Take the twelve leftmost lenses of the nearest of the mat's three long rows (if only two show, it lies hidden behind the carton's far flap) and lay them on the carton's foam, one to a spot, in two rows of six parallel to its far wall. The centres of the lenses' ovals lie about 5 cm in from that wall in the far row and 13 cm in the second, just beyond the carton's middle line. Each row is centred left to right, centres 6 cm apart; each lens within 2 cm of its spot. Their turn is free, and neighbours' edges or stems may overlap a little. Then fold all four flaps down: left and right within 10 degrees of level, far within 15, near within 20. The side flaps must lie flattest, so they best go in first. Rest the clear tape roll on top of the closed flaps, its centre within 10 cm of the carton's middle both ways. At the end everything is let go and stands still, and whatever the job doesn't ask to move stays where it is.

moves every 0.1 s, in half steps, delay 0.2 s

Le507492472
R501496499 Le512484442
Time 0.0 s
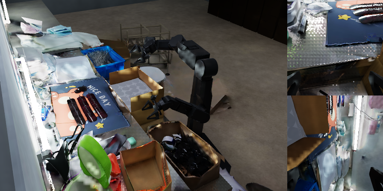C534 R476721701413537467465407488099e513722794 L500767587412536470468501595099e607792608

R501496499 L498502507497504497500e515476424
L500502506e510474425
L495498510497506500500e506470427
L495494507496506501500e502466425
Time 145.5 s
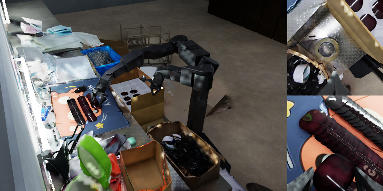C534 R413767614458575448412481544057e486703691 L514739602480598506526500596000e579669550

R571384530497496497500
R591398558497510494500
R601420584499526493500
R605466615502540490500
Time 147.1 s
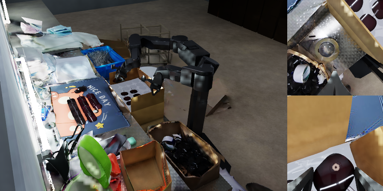C534 R446767686442581504485485598057e482701747 L514739602480598506526500596000e579669550

R502550517
R500536511
R500532511
R501524510501502499514
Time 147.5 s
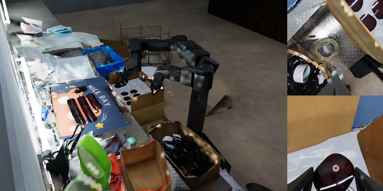C534 R446775687442581503485486598057e482709749 L514739602480598506526500596000e579669550

R502516509500502497506
R503510506
R502510509
R502512509
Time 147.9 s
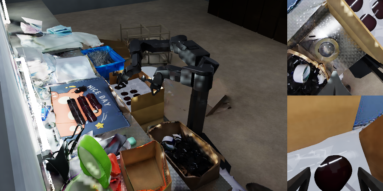C534 R446776687442581503485486598064e482711749 L514739602480598506526500596000e579669550

R502512509
R502510509
R501504507
hold
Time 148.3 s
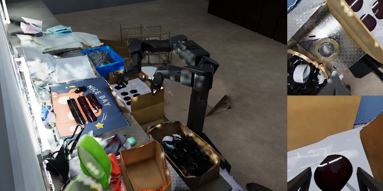C534 R446777688443582503486486598063e483712749 L514739602480598506526500596000e579669550

hold
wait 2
R500478497
R502456496
R499410484
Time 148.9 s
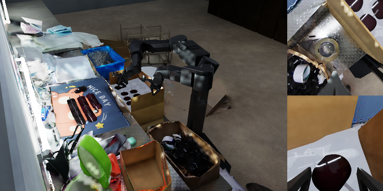C534 R446777689443582504487486598063e483708749 L514739602480598506526500596000e579669550

R498370472498496504500
R497354443498486504500
R496362428500478503500
R483400393501458504500
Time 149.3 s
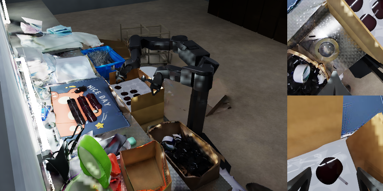C534 R444758687443582505488486598063e482697747 L514739602480598506526500596000e579669550

R470438378503446503500
R455476392506450500507
R448486396506452500507
R445482396504452502507
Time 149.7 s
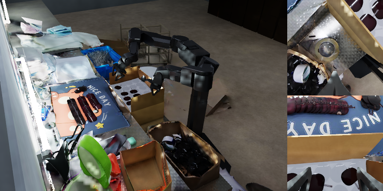C534 R442747663448584483451487586066e482683739 L514739602480598506526500596000e579669550

R444478391503452503500
R441488391501452501505
R437500390501454501500
R426542408501468501500
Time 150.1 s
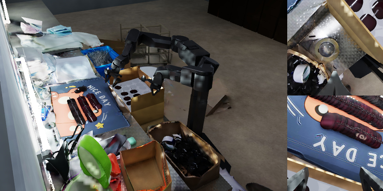C534 R434745637463585462416487553074e482685722 L514739602480598506526500596000e579669550

R423586422503480500500
R433606456503494497500
R436602480503506500500
R451574494503508503500
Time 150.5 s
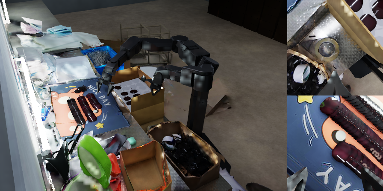C534 R425758622471585456408488537075e482692705 L514739602480598506526500596000e579669550

R457558501503510503500
R477536499
R493528493
R502514493
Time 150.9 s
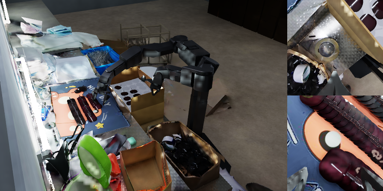C534 R417771622469585458409487540075e484703693 L514739602480598506526500596000e579669550

R502506496
R503498492
R506498489
R506498489
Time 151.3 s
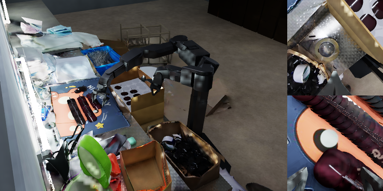C534 R417773622469585458410487541075e485705691 L514739602480598506526500596000e579669550

R506498489
R505498490
R502498496
hold
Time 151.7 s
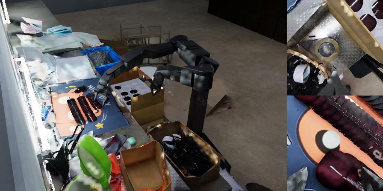C534 R418774621469585458409487540075e486705690 L514739602480598506526500596000e579669550

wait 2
R497506500496496504500
R496514498491492505500
R501526504497494500500
R500534511
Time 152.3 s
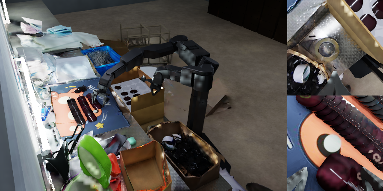C534 R418773619468583454408485537075e486706690 L514739602480598506526500596000e579669550

R495522510
R503510497
R506510497500500500495
R504512499500500500495
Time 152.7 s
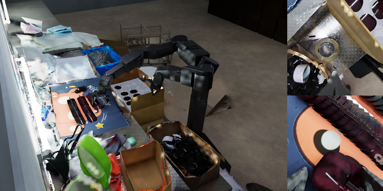C534 R417776621468583454408485537075e486708690 L514739602480598506526500596000e579669550

R508512500500498497494
R510512499500498497494
R507512502500498497494
R508512500500498497494
